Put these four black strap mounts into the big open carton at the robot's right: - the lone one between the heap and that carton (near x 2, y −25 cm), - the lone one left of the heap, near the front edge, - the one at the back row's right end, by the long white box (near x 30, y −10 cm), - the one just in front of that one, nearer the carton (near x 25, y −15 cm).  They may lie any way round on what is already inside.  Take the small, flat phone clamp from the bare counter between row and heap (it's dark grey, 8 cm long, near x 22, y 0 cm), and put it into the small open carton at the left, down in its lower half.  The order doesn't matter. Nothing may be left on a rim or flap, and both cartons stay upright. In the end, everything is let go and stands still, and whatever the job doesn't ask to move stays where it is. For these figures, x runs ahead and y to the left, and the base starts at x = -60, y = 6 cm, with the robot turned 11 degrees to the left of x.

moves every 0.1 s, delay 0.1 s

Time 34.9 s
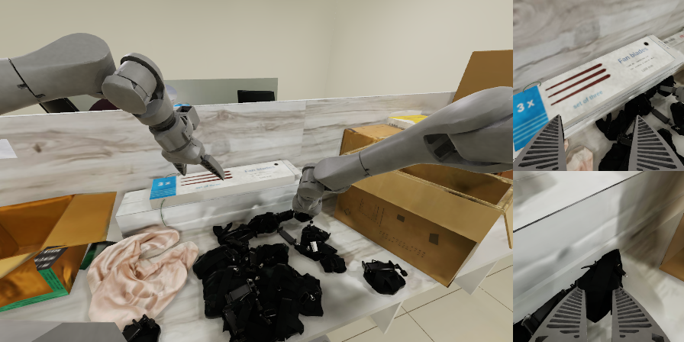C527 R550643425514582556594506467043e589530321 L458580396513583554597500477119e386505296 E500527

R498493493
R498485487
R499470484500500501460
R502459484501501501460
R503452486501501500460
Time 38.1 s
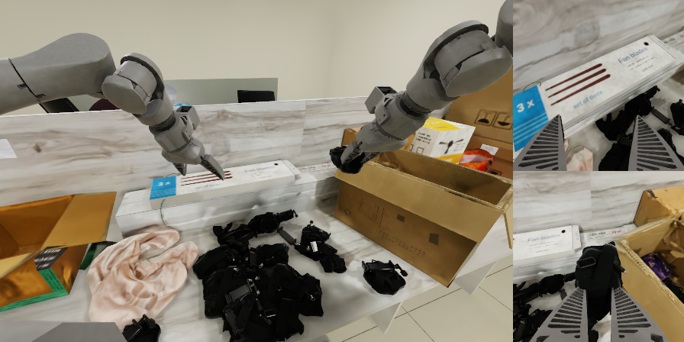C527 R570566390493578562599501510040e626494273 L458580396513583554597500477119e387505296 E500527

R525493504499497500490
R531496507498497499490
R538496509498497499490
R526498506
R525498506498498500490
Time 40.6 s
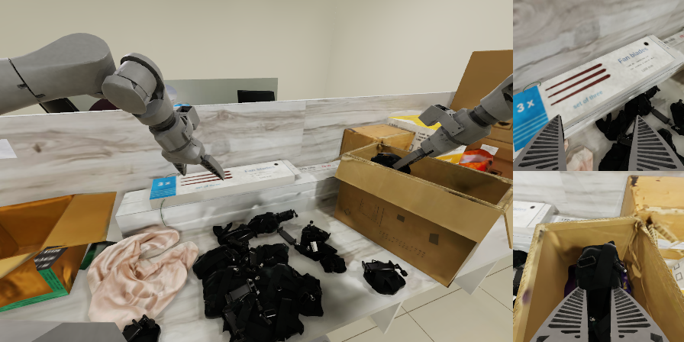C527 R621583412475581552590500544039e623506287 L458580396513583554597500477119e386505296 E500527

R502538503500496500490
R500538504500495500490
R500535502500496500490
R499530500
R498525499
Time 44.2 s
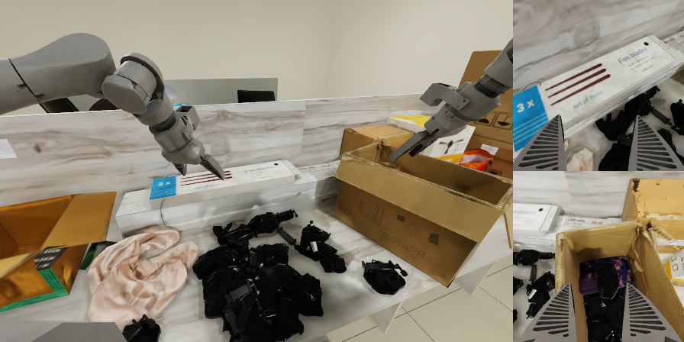C527 R615567403479587544591502540099e621498288 L458580396513583554597500477119e386505296 E500527

R476486468499496499511
R477494469499496499506
R485495479
R484498479499497500500
R481502474499496500500
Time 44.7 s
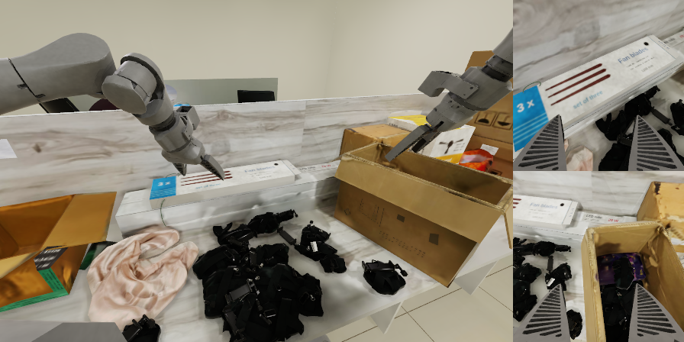C527 R605561391479589542589500545118e624495280 L458580396513583554597500477119e387505296 E500527

R477503469499495499500
R484501478
R484503479499496500500e503494487
R482507473498495499500e503493485
R477501473499493498500
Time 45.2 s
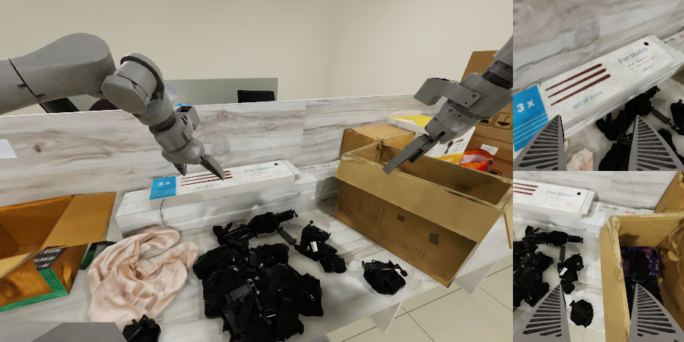C527 R595564378477590537585500552118e627496272 L458580396513583554597500477119e387505296 E500527

R484500482500495499500
R488510480498495498500
R488518475497492496500e501495491
R487522472496490495500e501494491
R491508485499493497500
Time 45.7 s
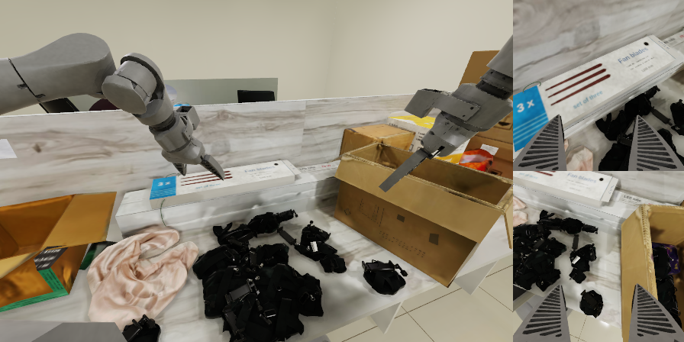C527 R587570366477593530578499563118e628495268 L458580396513583554597500477119e387505296 E500527

R495516487497493497500
R497527484495490495500
R497532481494489495500
R500534484494489494500
R504536487494489494500
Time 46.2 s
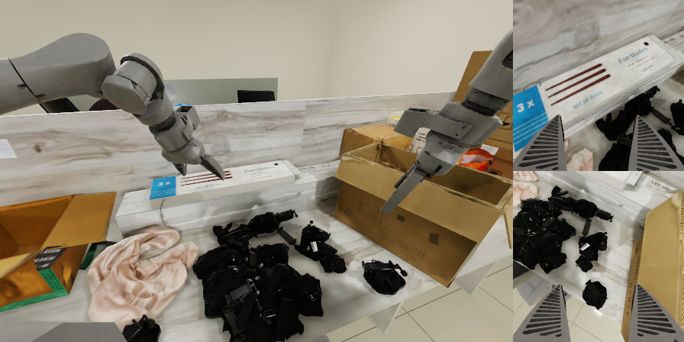C527 R585580359480596521567497574118e627494268 L458580396513583554597500477119e387505296 E500527

R505536487494489494500e500511511
R505537487495489494500e501516511
R503539486495490494500
R503538487495490494500
R506538490495490495500
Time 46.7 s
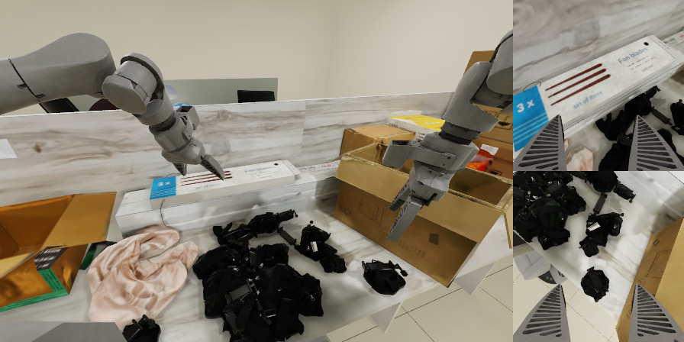C527 R587596355488599511551497586118e627497273 L458580396513583554597500477119e387505296 E500527

R508540490496490495500e501518510
R508540489496490496500e502522509
R502528490496494498500
R501528494497496499500
R503529499499496500500
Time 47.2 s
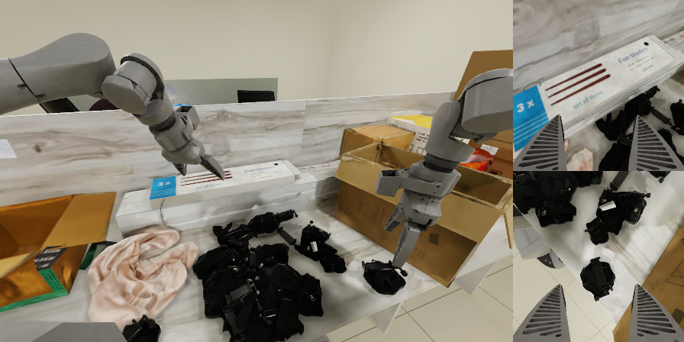C527 R590612351493600504538499592118e627502278 L458580396513583554597500477119e387505296 E500527

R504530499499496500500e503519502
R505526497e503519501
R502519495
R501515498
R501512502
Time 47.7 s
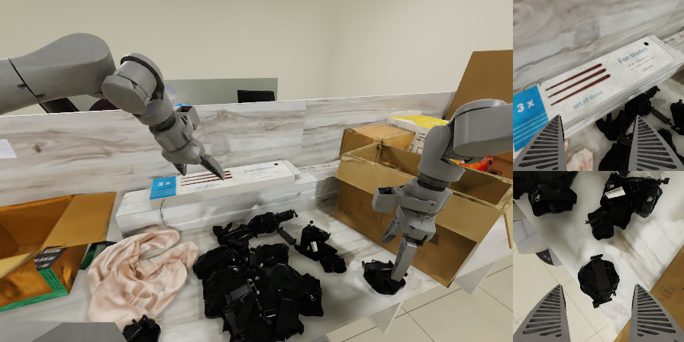C527 R592624351494600502533500594118e627509279 L458580396513583554597500477119e387505296 E500527

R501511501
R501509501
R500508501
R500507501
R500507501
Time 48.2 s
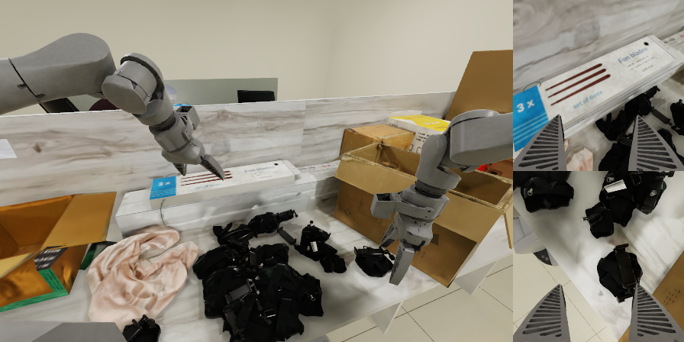C527 R592628351494600502533500594118e627511280 L458580396513583554597500477119e387505296 E500527

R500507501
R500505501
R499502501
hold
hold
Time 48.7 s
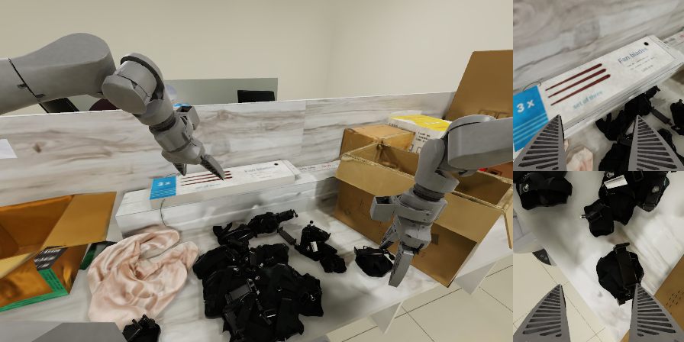C527 R592631351494600502533500594118e627511281 L458580396513583554597500477119e387505296 E500527

hold
hold
R499488500
R500477500
R493468508502499499500
R487466517505499498500
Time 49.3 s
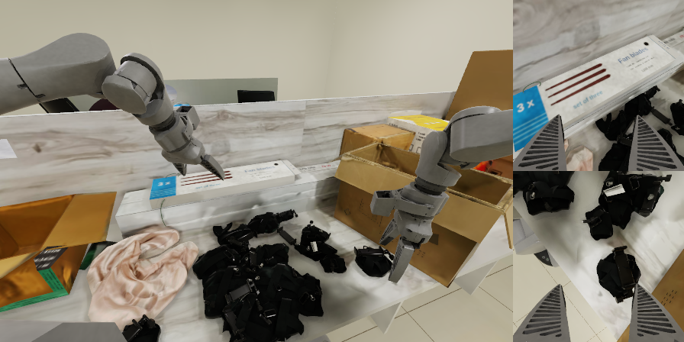C527 R591625352493600503533500594118e627510281 L458580396513583554597500477119e387505296 E500527

R488487521505499498500
R497508518503500498500
R501519510
R500517508501500500500e498511508
R500511505e500509503
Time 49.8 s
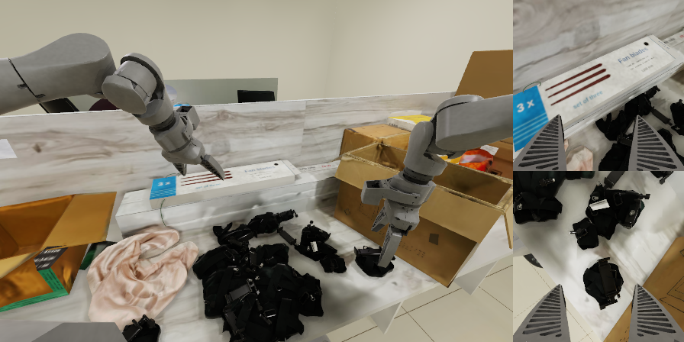C527 R588622361496600508532493594118e625508285 L458580396513583554597500477119e387505296 E500527

R503510502
R504509503
R505508503
R504507503
R504506504
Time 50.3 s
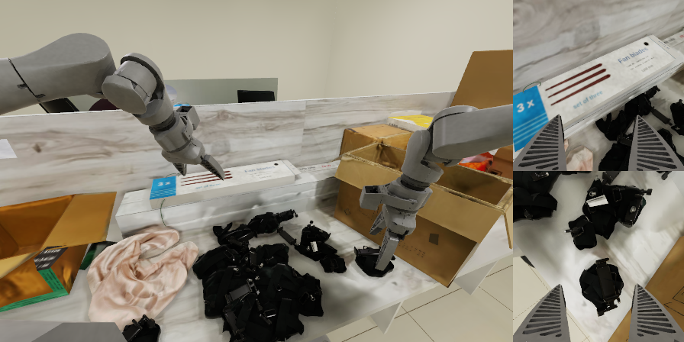C527 R589627362495599509533493594118e625511286 L458580396513583554597500477119e387505296 E500527

R504506504
R504506504
R503505502
R502502502
R502500502
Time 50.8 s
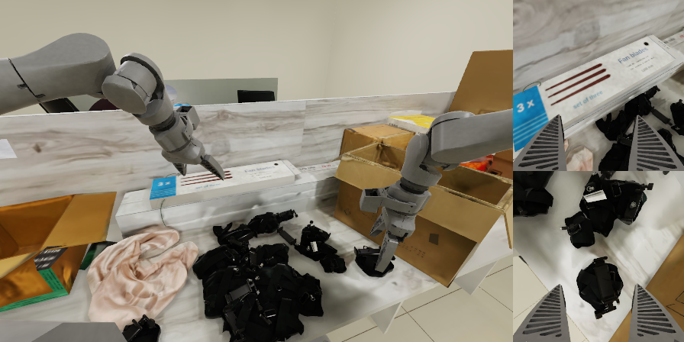C527 R590630363495599509533493594118e625512287 L458580396513583554597500477119e387505296 E500527

R502500502
hold
hold
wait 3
R501508501
R501517502
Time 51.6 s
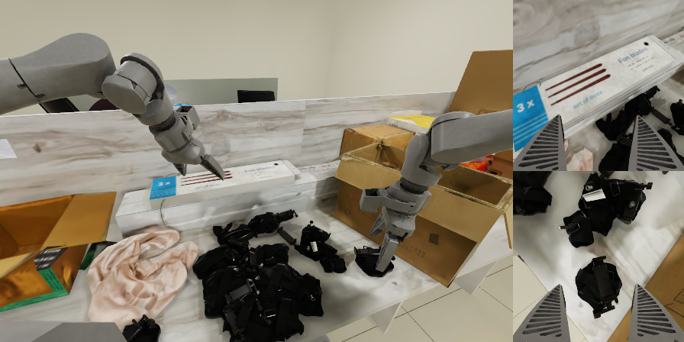C527 R590631364496599509532493594118e624512288 L458580396513583554597500477119e387505296 E500527

R501523501
R499525499
R498523498
R498521497
R498512498499500500460
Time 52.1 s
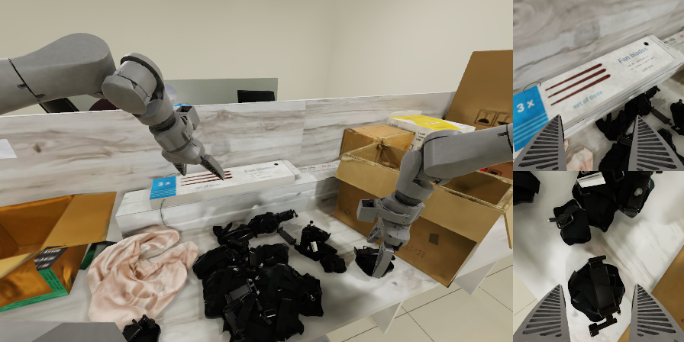C527 R591641365496599510532492594118e624516290 L458580396513583554597500477119e387505296 E500527

R498505498499500500460
R498500499499501500460
R498500499500501500460
R499500499500501500460
R499500498499500501460
